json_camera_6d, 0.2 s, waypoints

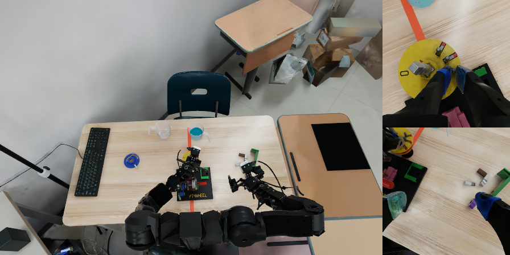R 219 209 1077, -32 -24 91, 89 -39 21, 91. L 26 175 1231, 26 -13 96, 93 31 -20, 6. Camera 1242, -2 -50 -87
{"right": {"position": [0.219, 0.209, 1.077], "rotation": [-0.310, -0.886, -0.346, 0.895, -0.394, 0.208], "gripper": 0.091}, "left": {"position": [0.026, 0.175, 1.231], "rotation": [0.275, -0.940, -0.203, 0.927, 0.315, -0.204], "gripper": 0.006}}

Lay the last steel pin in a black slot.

{"right": {"position": [0.219, 0.209, 1.077], "rotation": [-0.310, -0.886, -0.346, 0.895, -0.394, 0.208], "gripper": 0.091}, "left": {"position": [0.022, 0.175, 1.232], "rotation": [0.284, -0.937, -0.204, 0.925, 0.324, -0.200], "gripper": 0.000}}
